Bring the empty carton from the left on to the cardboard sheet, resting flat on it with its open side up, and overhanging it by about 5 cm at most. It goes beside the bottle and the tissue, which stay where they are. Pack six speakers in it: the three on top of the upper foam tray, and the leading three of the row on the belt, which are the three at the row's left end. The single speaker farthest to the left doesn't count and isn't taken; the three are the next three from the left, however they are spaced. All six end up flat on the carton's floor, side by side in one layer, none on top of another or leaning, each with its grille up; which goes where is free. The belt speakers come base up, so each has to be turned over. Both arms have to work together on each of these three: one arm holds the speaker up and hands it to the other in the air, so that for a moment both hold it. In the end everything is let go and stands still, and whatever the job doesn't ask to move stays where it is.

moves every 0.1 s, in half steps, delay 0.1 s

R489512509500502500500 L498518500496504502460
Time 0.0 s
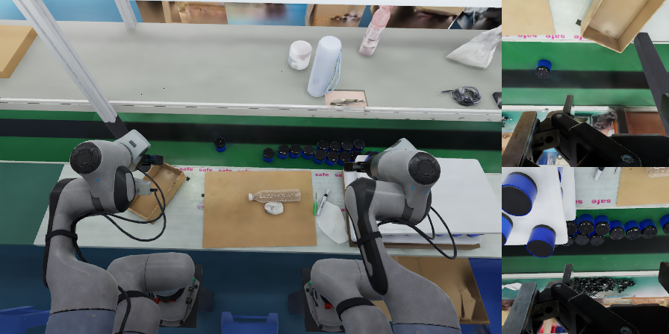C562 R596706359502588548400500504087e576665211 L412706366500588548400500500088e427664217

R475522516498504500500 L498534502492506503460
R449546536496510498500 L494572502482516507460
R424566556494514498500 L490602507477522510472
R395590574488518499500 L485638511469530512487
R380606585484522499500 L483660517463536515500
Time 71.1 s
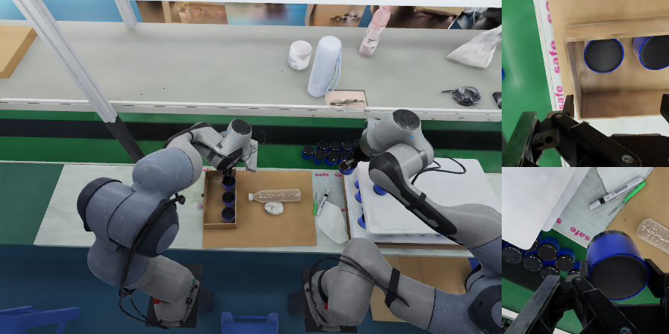C562 R591730374490598514418500443059e649682257 L472764384477597502493500400088e435640293

R321528469500468498490 L344414423497534492500
R322532473500468496490 L335430418499534492500
R322534477500470496490 L337440416499534492500
R320536479498470496490 L339442416502534494500
R320536479498470496490 L342440420504536496500
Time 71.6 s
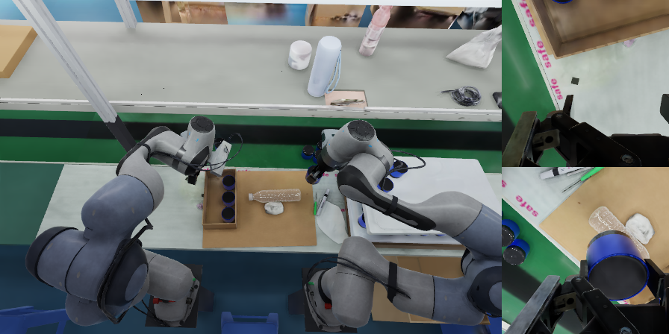C562 R559736367486598512435500424059e648678269 L444750375479598504475498403088e423639268

R322540481498470498490 L342440424506536498500
R322542483498472498490 L344440425506538500500
R324542483500472498490e400418618 L362446430506534500500
R324540485500472498490e382416613 L379452437506532500500
R325536489500472498490 L414464448506526500500
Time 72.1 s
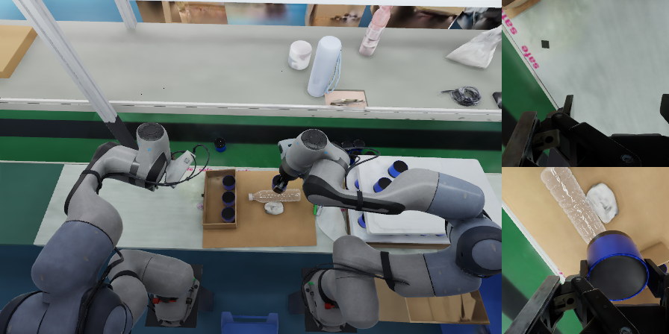C562 R526743360483598507455498411059e638669291 L414740364481598507457498410088e414645245

R323536493502472496490 L439474460504522500500
R321536495504470496490 L470486472504516500500
R321534495504468498490 L487492481502512502500
R321534495506466498490 L497496486502510502500
R321532497506466500490 L499496488502508502500
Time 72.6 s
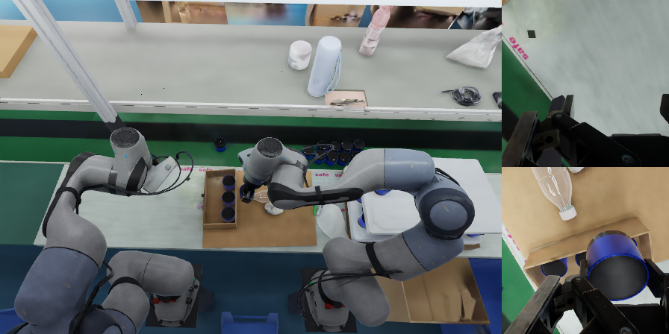C562 R494751355480598502475497403059e616660311 L404736360483598510451500413088e413650235

R327546499506466500490 L499496488502508502500
R333558498508468501490e319484546 L499496488502508502500
R370576502508474501490e346496538 L499496488502506502500
R402586505508480501490 L499494490
R445572512508488499490 L499496492
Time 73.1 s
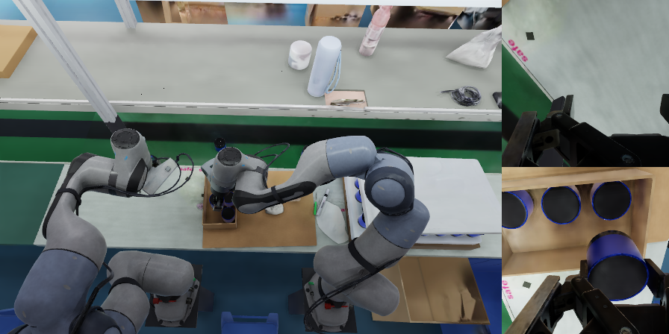C562 R466763351479598498497497400060e588658324 L404736359482598510448499415088e413651234

R469558516508492501490 L500496496
R485530519508496501490
R489510515506498504490
R489498511506498504490
R486496507506498504490
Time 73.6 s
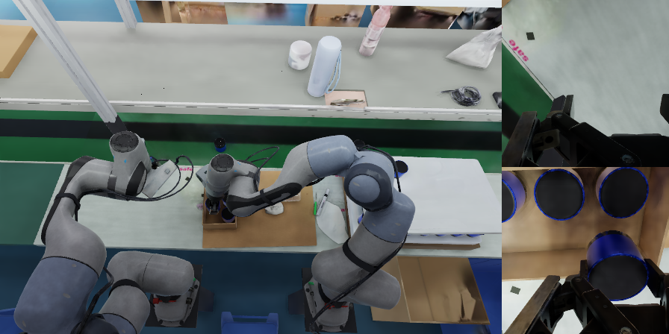C562 R462773351480598497501497400059e579660328 L404735358482598512447500415088e413653232

R486496505
R488496505
R490498503
R492498503
R496500502
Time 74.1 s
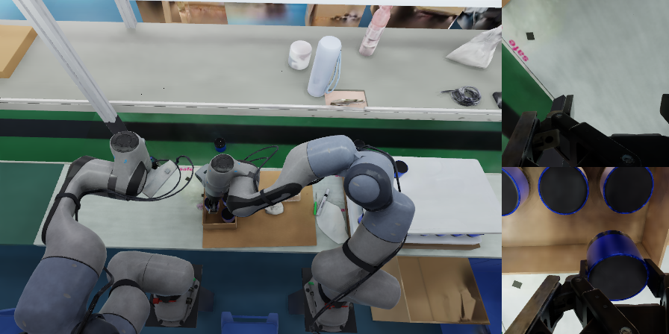C562 R461773352479598499502499400059e579660328 L404735358482598512447500415088e413653232

hold
hold
hold
hold
hold
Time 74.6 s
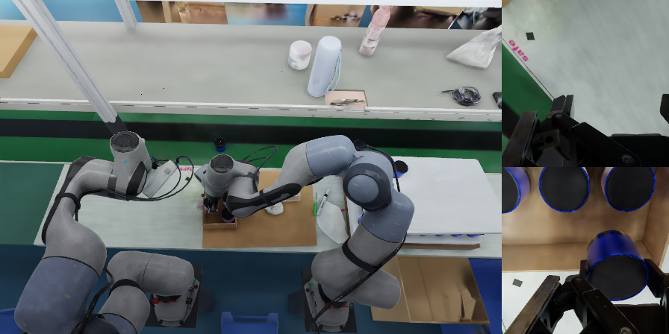C562 R460773352479598499502500400059e579660328 L404735358482598511447500415088e413653232

hold
hold
L498498504
L498498502
L500498502
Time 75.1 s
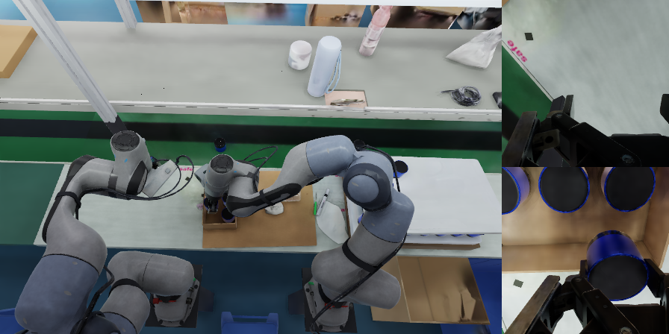C562 R460773352479598500501500400059e579660328 L404736358482598511447499415088e413652233

hold
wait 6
R502516506
R503532514
R500554506
R498570494
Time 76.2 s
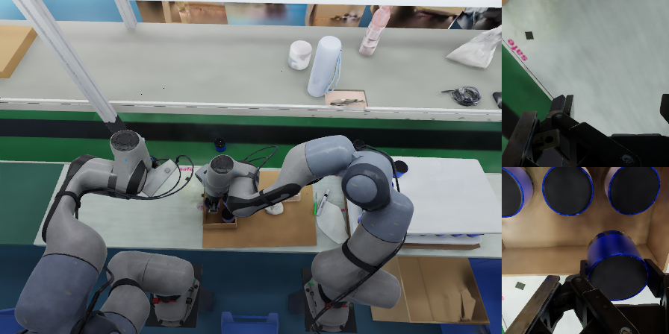C562 R461775354479598501501501400059e578660328 L404735358482598511448500415088e413652233

R492576475
R489578457
R491568455492498503490
R493558458492498503490
R494548468492498503490e486524521
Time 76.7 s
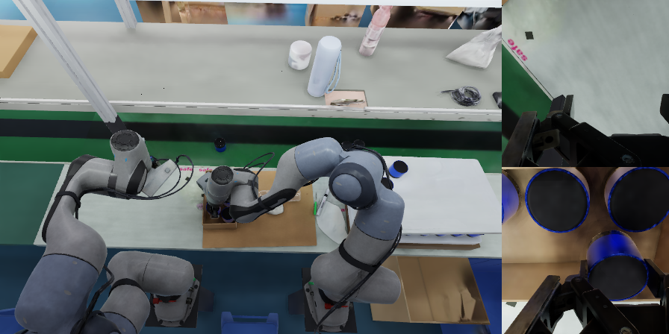C562 R461786351480598503501503400059e572662329 L404735358482598511448500415088e413652233

R496544474492498503490e488524521
R496534478492498503490
R497526480492498503490
R497518482492498503490
R497516482492500503490
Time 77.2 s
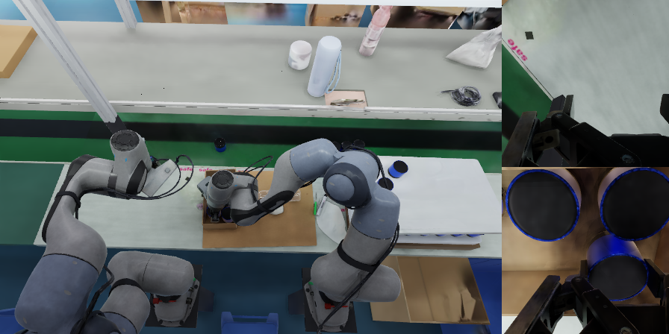C562 R461790350480598503501503400059e569663330 L404735358482598511448500415088e413652233

R497516482492500503490
R497516482492498503490
R497516484494498502514
R497512488494498502506
R498508494496500502506
hold
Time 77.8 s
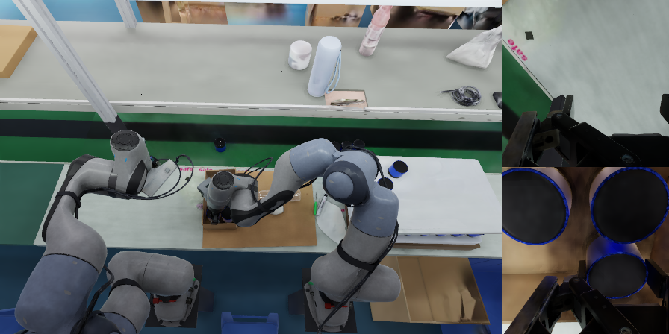C562 R460792347479598500502500400065e570665332 L404735358482598511448500415088e413652233

R502498504
R502496506
R502496506
R502496506
R502496504
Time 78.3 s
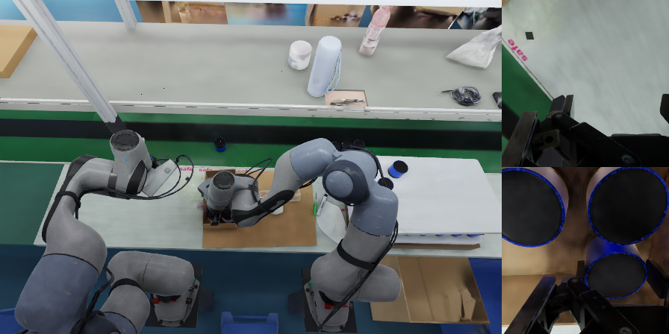C562 R460793347479598499502499400065e570666333 L404735358482598511448500415088e413652233

R500496504
R500496502
R500496500
R504480500
R506464500
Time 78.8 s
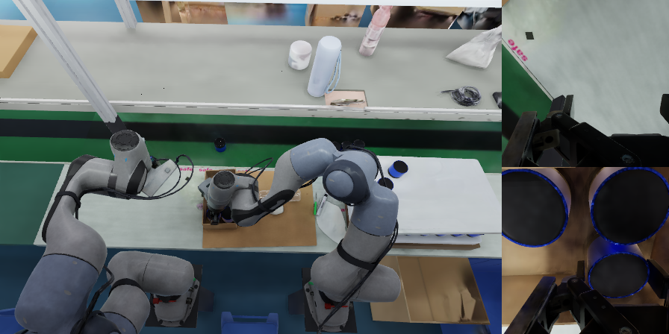C562 R460793348478598499502499400065e571666333 L404735358482598511448500415088e413652233

R508444501
R514434499
R518428497500498494500
R521426492501498492500
R523424490501498492500e518444441
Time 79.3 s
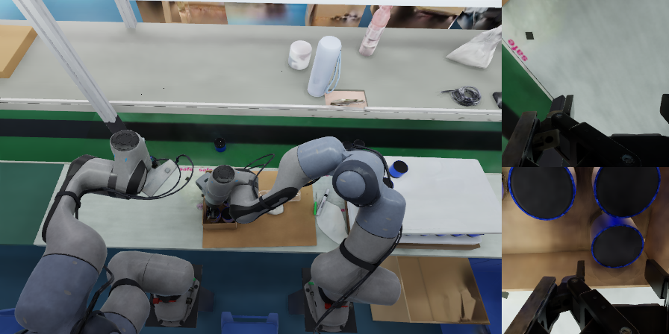C562 R458782349476597499501500400065e575663330 L404735358482598511448500415088e413652233

R525420490501500492500
R548404492501504492522
R568388495501508490522
R614396500501512490522
R651416503501516492509
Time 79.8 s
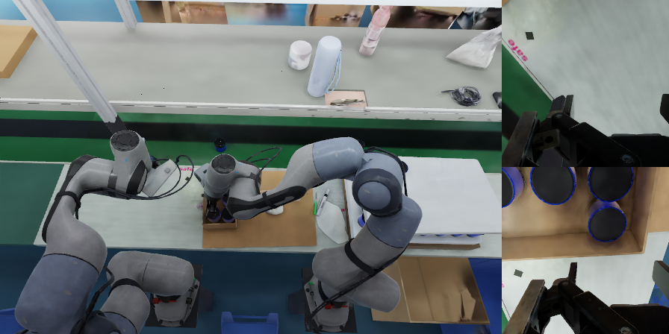C562 R461762349476597500497500400083e584656321 L404736358482598511448500415088e413652233

R679446503499516492500
R689464500496518494500e664502410
R686468492492516499500e674530415
R676460487490514505500
R671452485491512509500
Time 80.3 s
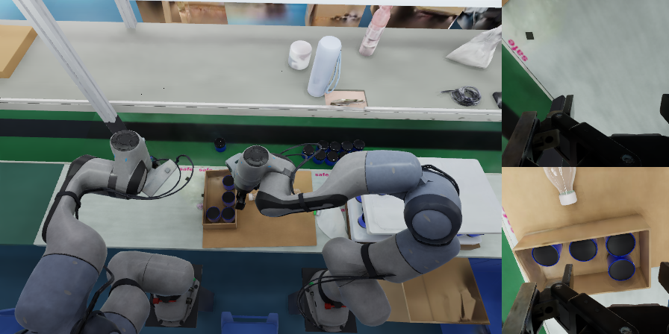C562 R494751353484599507484504401087e609652303 L404736358482598511448500415088e413652233

R669446485493512511500
R669446485495512510500
R667446486495512510500
R665448486497510510500
R664450488499510510500
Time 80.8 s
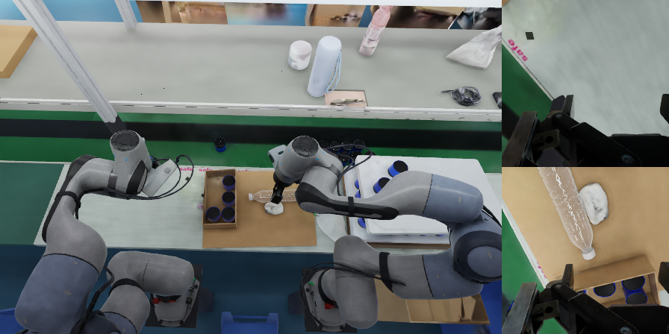C562 R529743355485599506471502404087e636664283 L404736358482598511448500415088e413652233

R662452490501510510500
R662452490501510508500
R660454492501510508500
R660454494500510506500
R660452498500512506500
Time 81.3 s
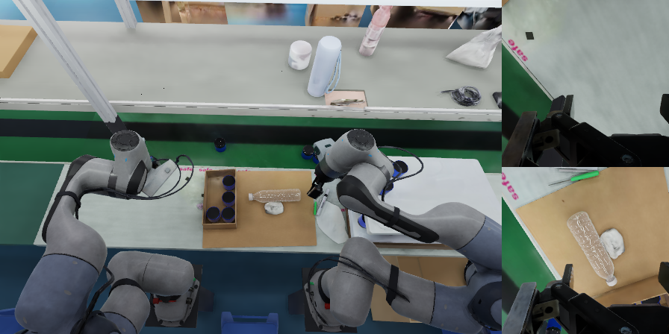C562 R562734356484598508459501409087e648680259 L404736358482598511448500415088e413652233

R663452502500510506500
R663454502500510506500
R663458502500510506500
R665466502498510506500
R665474502498510506500
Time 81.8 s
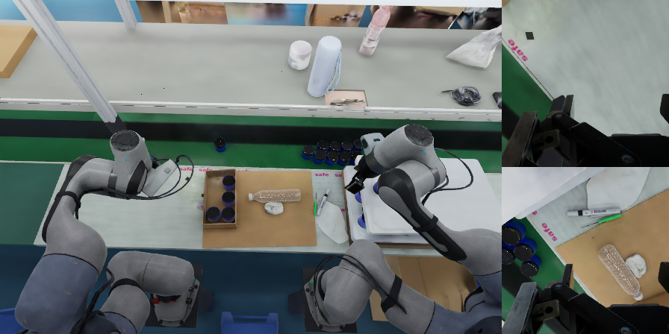C562 R596726357486598512447502415087e648689241 L404736358482598511448500415088e413652233

R664486500499508508500
R664494498499508508500e490510473
R638524500499506508500e492510479
R614548500498504506500
R564560503
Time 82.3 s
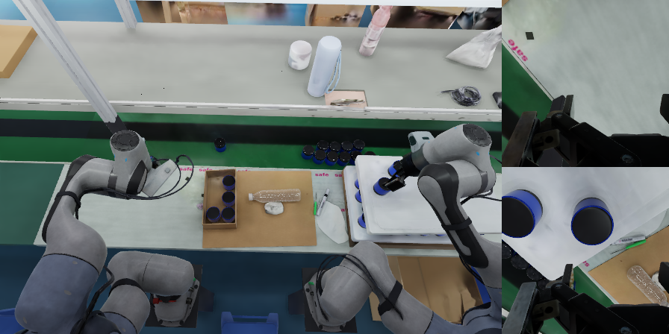C562 R629724357486598514438502422087e645692234 L404736358482598511448500415088e413652233

R525562508498494504500
R497540510500492504500
R485524509500490504500
R481512507500490504500
R481508507502490504500
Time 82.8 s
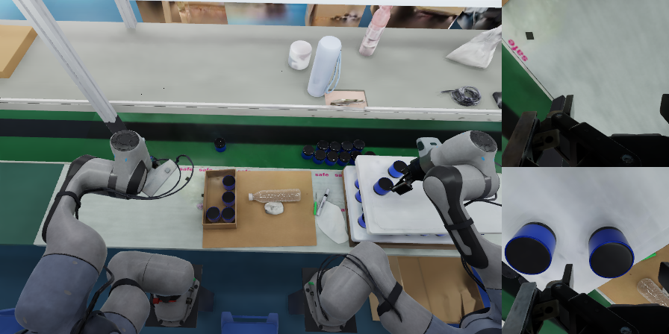C562 R636732357485598513435500424087e645694232 L404736358482598511448500415088e413652233

R482508507502490504500
R482508507502490504500
R482508507500492504500
R486506505500494504500
R490502505
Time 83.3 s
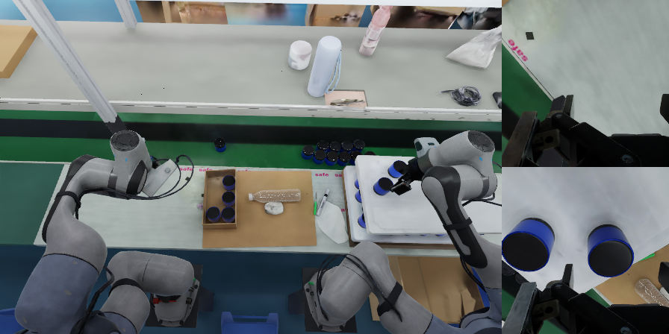C562 R635733358485598513438501422087e645694233 L404736358482598511448500415088e413652233

R494500502
hold
hold
hold
hold
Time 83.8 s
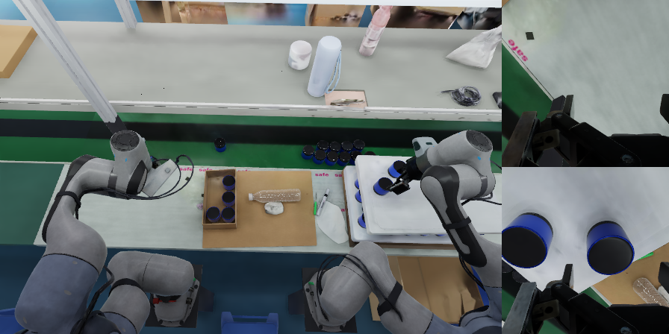C562 R634733358484598513439500421087e646695233 L404736358482598511448500415088e413652233

hold
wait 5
R498518498
R496536500
R492558503
R488574507
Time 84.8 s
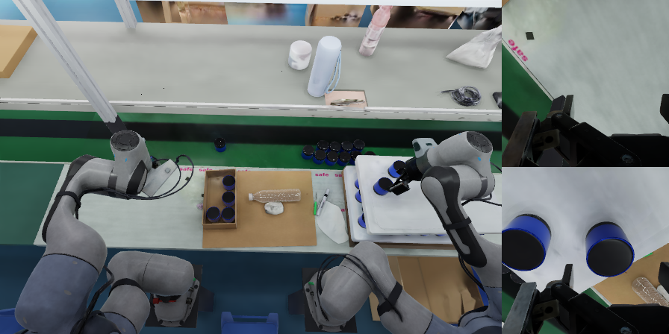C562 R634735358482598512439498421087e646696233 L404736358482598511448500415088e413652233

R491570509e493500488
R493558509504500494500e491498487
R498536504503502492500
R506520500503502490500
R510510497503502490488
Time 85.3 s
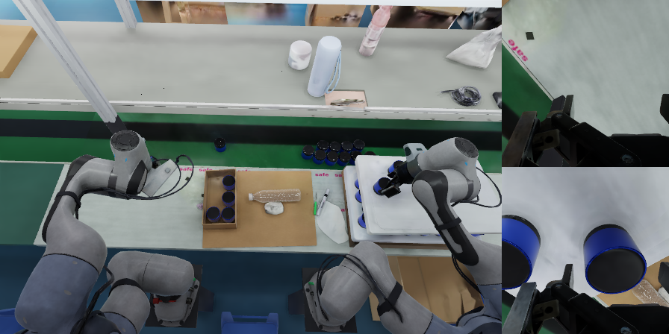C562 R631745360479597511439496420087e647697233 L404736358482598511448500415088e413652233

R512508497503502490488
R512508497501502490488
R510508497501502490500
R508508495501502490500
R506506496499502492500
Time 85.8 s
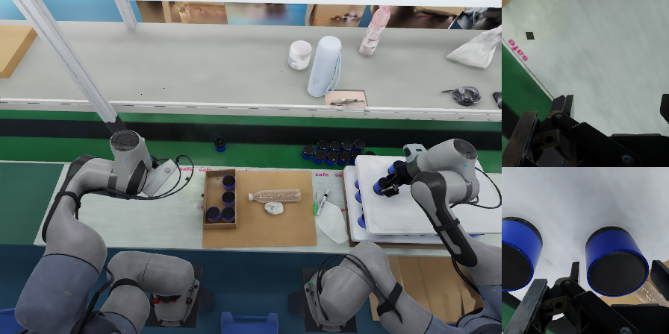C562 R631746360481597513439498421075e646697233 L404735359482598511448500415088e413652233

R504502496
hold
R504498502
R502496502
R502496502500500500460
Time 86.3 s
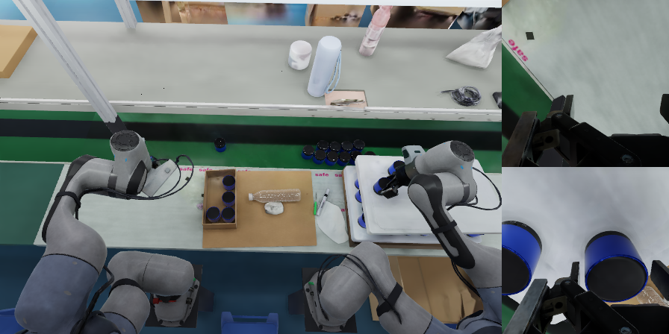C562 R632747359483598513439500421075e645696231 L404735358482598511448500415088e413652233

R500496502500500500460
R500498502500500502460
R500498502500500502460
R500500502500500502460
R500500502500500502460
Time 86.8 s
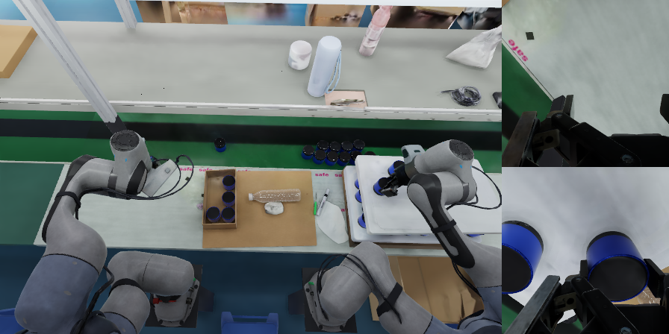C562 R632746359484598513439501421059e645695232 L404735358482598511448500415088e413652233

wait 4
R498482500
R498464500
R486424501
R474390498498496502490
R422396500498490500490
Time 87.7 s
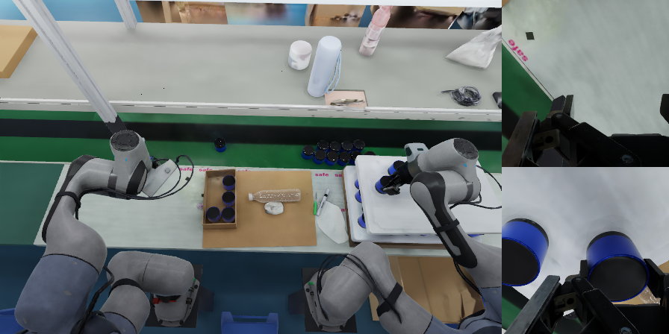C562 R632741360484598514438501421059e645694232 L404735358482598511448500415088e413652233

R376416503496484500490
R336458504494480498490e499446542
R316488502492478499490e500444550
R310510502494478496490
R312520504496480496490
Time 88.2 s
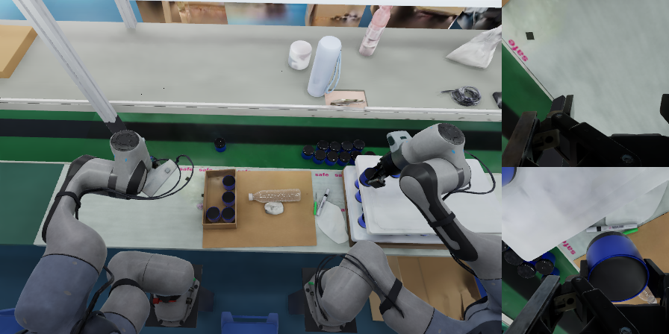C562 R608728361482598512447501415059e646688239 L404735358482598511448500415088e413652233

R314524506498480498490
R314526506498480498490
R314528508498480500490
R314530510498480498490
R316532512496480498490
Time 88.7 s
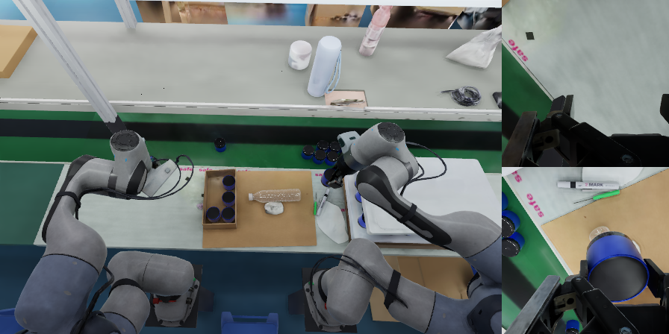C562 R573734363481598510458501409059e647680254 L404735358482598511448500415088e413652233

R319536514496480498490
R319538516496480498490
R321540519496480498490
R321536521496482498490
R324534527496482498490
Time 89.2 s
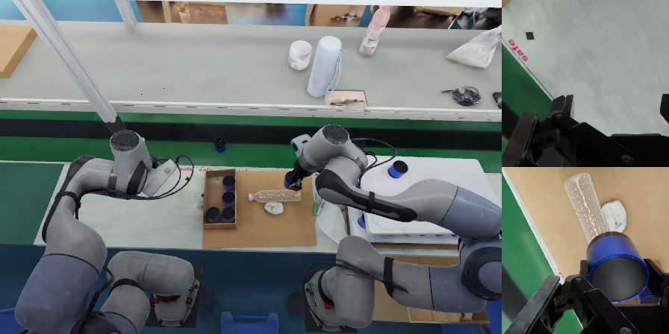C562 R538741364480598507472501404059e639667279 L404735358482598511448500415088e413652233

R322532531498482498490
R320532533500482496490
R320532533500482496490
R320532535502484496490
R318530538502482496490
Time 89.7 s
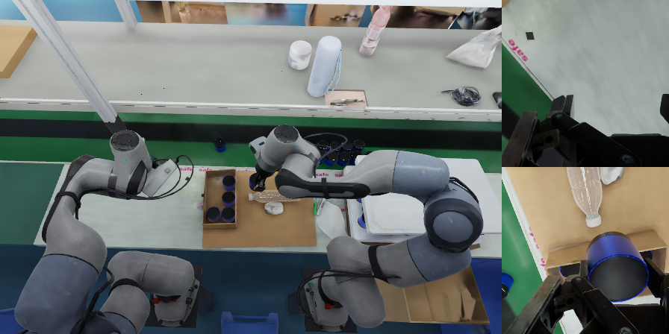C562 R504749366478598502485498401059e617656303 L404735358482598511448500415088e413652233

R320530537504482496490
R324540537504480498490e314492566
R330550535504478498490e329518571
R366572530502480500490
R401592523500482500490
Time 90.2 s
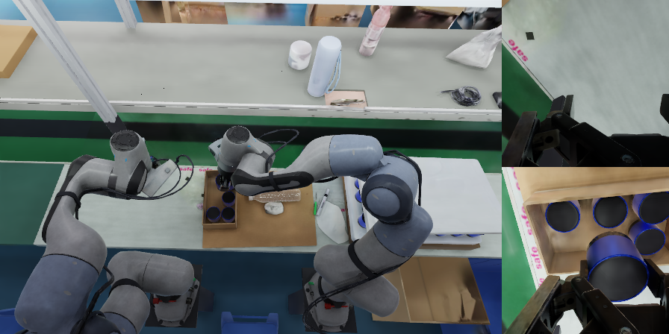C562 R470757370479598501495500400059e586653318 L404735358482598511448500415088e413652233

R447592516498488500490
R475588512496490500490
R490566505494494502490
R494544502494496502490
R494528498494496502490
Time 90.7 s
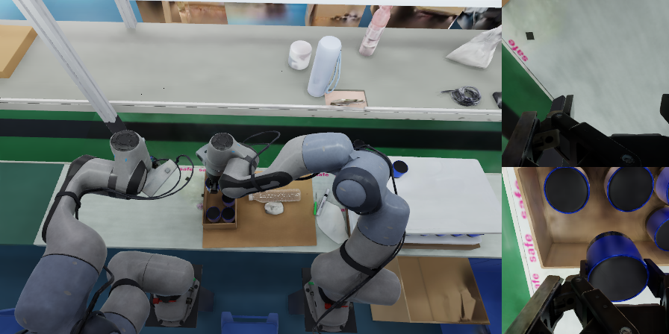C562 R461769373480598502500502400059e573658325 L404735358482598511448500415088e413652233

R494520496496496500490
R496518496
R496518494
R496518494
R498516496
